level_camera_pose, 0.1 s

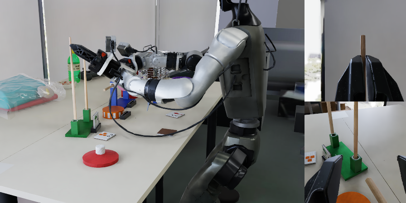R -146 254 1236, -68 15 -72, -73 -3 68, 52. L -219 133 1025, -83 -54 -12, -14 0 99, 4. Camera 400, 0 27 96, 100 0 0
R464563559432515428427497568052 L445533506417446488486500599004

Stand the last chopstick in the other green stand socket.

R464563559432515428427497569053 L445534506417446488486500599000
